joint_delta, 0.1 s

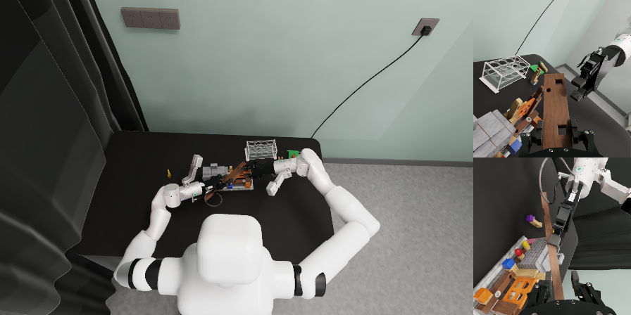R joints 80 51 -89 -81 8 -50 31, 463 -59 241, 3 91 -41, 32 38 87, 29. L joints -10 30 19 -112 -55 43 -16, 443 20 207, 49 -83 -26, -68 -55 48, 40. Camera -137 -11 1309, 53 0 -85, 3 -100 3

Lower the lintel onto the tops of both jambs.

R513482500520475480516501 L500500500500500500500460
